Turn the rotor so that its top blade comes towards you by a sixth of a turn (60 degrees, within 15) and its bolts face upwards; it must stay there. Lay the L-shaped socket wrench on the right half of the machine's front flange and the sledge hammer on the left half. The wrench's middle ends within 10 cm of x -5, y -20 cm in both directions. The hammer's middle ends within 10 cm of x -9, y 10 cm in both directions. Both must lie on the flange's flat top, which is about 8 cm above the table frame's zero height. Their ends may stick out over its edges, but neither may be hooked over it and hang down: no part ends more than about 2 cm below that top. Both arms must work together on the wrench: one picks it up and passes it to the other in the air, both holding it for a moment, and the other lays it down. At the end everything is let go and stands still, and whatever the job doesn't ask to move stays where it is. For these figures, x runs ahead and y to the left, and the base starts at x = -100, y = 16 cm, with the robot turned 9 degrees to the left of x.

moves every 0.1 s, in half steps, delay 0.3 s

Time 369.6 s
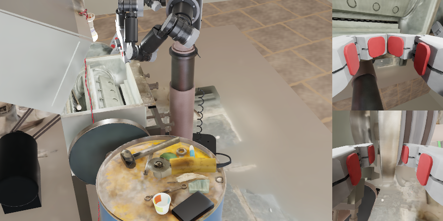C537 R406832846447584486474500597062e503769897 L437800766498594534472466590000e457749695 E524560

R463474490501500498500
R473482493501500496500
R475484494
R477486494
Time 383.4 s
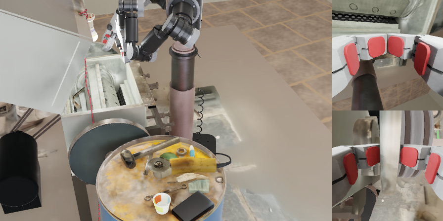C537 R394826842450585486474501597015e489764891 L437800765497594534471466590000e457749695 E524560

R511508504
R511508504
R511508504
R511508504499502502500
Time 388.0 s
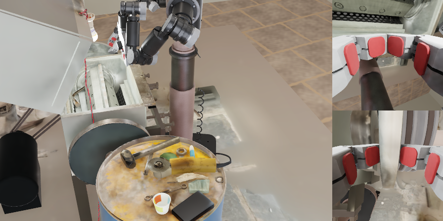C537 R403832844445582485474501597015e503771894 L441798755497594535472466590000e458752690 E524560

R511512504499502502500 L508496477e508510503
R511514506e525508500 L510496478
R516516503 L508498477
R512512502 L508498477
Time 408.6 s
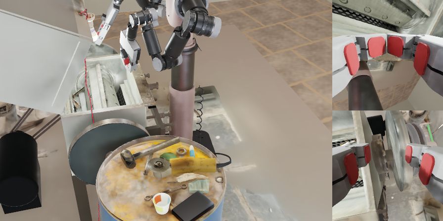C537 R390801827450587497496501600079e468759853 L442800746485588544453454575000e490756682 E524560

B500500521
B500500521
B500500521
B500500521
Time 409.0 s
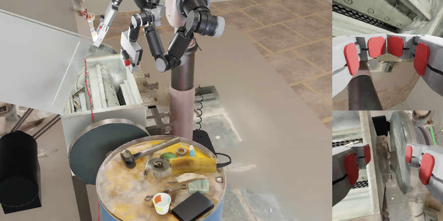C537 R388801821450587495491501600079e465759851 L443800743483588543450454573000e494756680 E524560

B500500520
B500500520
B500500521
B500500521
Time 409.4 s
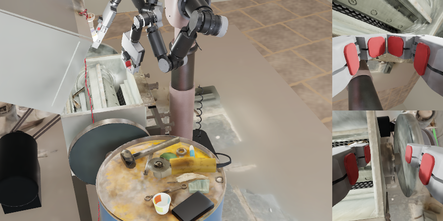C537 R386801816451587493487501599079e462759848 L444800740481588543447454571000e498756679 E524560

B500500521
B500500521
B500500521
B500500521
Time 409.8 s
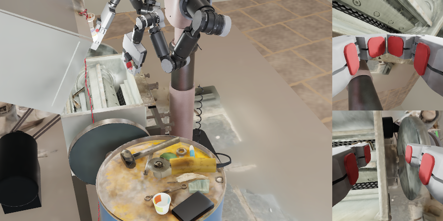C537 R384801811451587491483501599079e459759846 L445800737479588542444454569000e501756679 E524560

B500500521
B500500521
B500500521
B500500521
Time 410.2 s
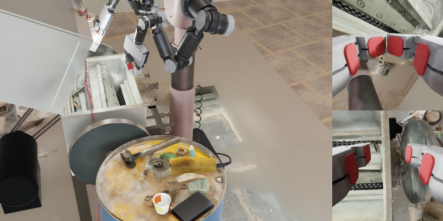C537 R383801805451587489480501598079e456759844 L447800734478588541442454567000e505756678 E524560

B500500521
B500500520
B500500520
B500500520
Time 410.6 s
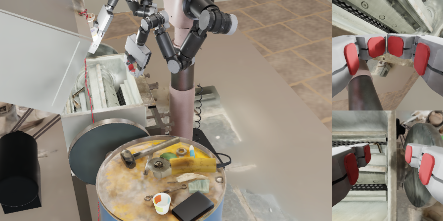C537 R382801800452587487476501597079e453759841 L448800731476588540439454565000e509756677 E524560

B500500521
B500500521
B500500521
B500500521
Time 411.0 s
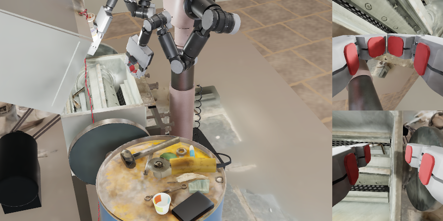C537 R381801795452587486473501596079e451759839 L450800729475588539437454563000e512756677 E524560

B500500521
B500500521
B500500521
B500500521
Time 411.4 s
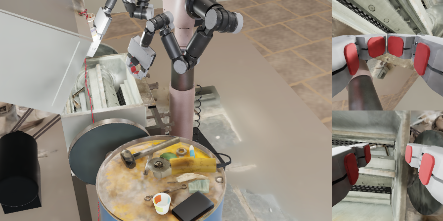C537 R380801789453587484468501595079e448759836 L452800726473588538434454560000e516756677 E524560

B500500521
B500500521
B500500515
B500500509
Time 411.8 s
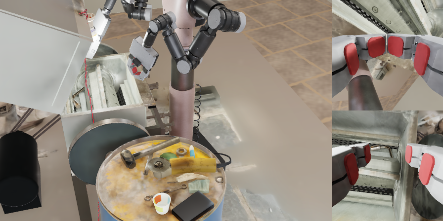C537 R380801784454587482465501594079e446759833 L454800723472588537432454557000e520756677 E524560

hold
hold
hold
hold
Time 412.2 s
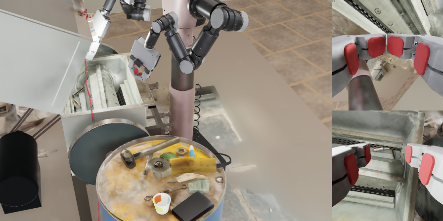C537 R379801779454587480462501592079e444759831 L455800721470588536430454555000e523756677 E524560

hold
E330500
E330500
E378500
E448500
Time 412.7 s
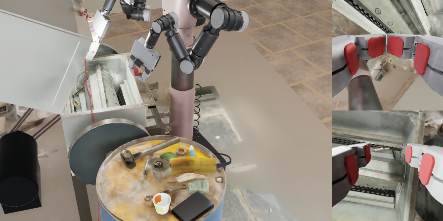C537 R379801779454587480462501592079e444759830 L455800721470588536430454555000e523756677 E524560

E490500
hold
hold
R497504497
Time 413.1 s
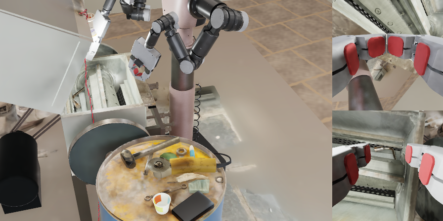C537 R379801779454587480462501592079e444759830 L455800721470588536430454555000e523756677 E490560

R494510494
R490516492501500498500
R486520493
R486522493499502497500
R491516495
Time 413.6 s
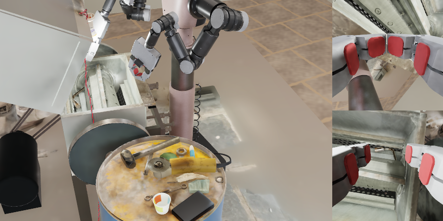C537 R378801778454587480461501592079e444760831 L455800721470588536430454555000e523756677 E490560

R491516495
R488520492501500498500
R488522492
R488518492499500497500
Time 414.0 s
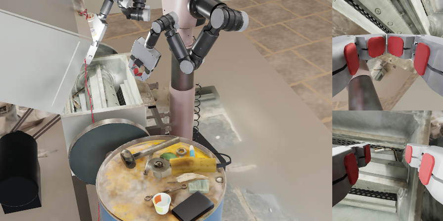C537 R376806776455587480462502592079e444760832 L455800721470588536430454555000e523756677 E490560

R487518494499502497505
R486520493499502497505
R488522492
R489518494
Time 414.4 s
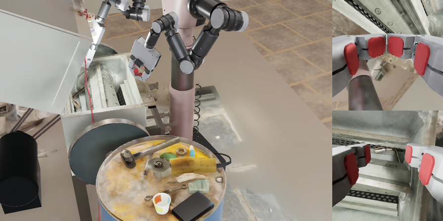C537 R374811774457588480462503592079e443760833 L455800721470588536430454555000e523756677 E490560

R492518493501500498500
R490520492499500496500
R488522492
R491516495
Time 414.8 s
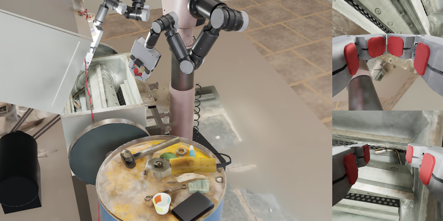C537 R371816772458588480462504593083e442760833 L455800721470588536430454555000e523756677 E490560

R496516494499502497500
R492520491
R493522489499500496500
R496514494e488494504
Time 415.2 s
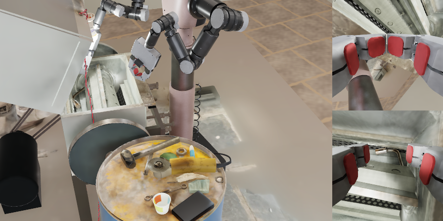C537 R369820771460589479463505593083e441759833 L455800721470588536430454555000e523756677 E490560

R496512494
R494520492499500497500
R496524492
R496522492499502497500
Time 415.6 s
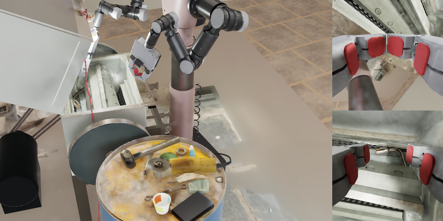C537 R368823769462590479463506593083e440758834 L455800721470588536430454555000e523756677 E490560

R497524490499502496500
R497522490
R497520490499500496500
R497524490498500495500
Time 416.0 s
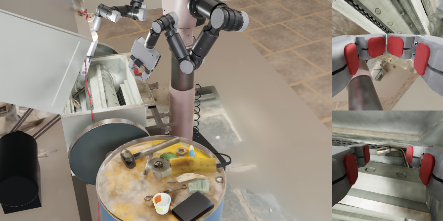C537 R367828767463590478464508593083e439758834 L455800721470588536430454555000e523756677 E490560

R494520492
R496522492499502496500
R497524490
R497520490499500497500
